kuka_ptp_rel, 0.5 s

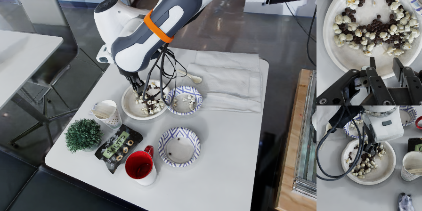R joints 15 39 -3 -93 3 132 -51, 675 147 105, 0 0 -100, -89 46 0, 33. Camera 288 506 686, 38 -45 -81, -87 -46 -16

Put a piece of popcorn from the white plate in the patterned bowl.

PTP_REL {A1 0.25, A2 3.05, A3 0.06, A4 3.72, A5 0.07, A6 -0.67, A7 0.38}
GRIP(33.2)
